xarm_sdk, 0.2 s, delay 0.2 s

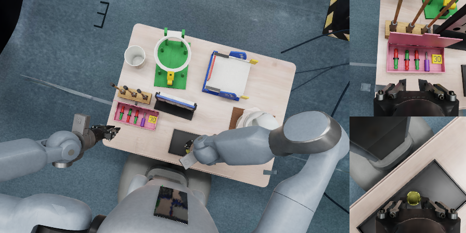R 188 -56 19, -13 11 -99, 65 76 0, 27. L 209 271 127, 26 -25 -93, 0 -97 26, 26. Camera 273 36 1138, 4 1 -100, 26 -97 0
right.set_servo_cartesian([187.6, -56.3, 18.7, -179.9, -9.8, 139.7])
right.set_gripper_position(225)
left.set_servo_cartesian([208.9, 271.3, 127.2, 164.5, -14.6, 3.9])
left.set_gripper_position(213)

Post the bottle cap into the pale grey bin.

right.set_servo_cartesian([188.6, -57.8, 35.6, -179.9, -9.8, 139.7])
right.set_gripper_position(0)
left.set_servo_cartesian([208.7, 271.2, 127.2, 164.5, -14.6, 3.9])
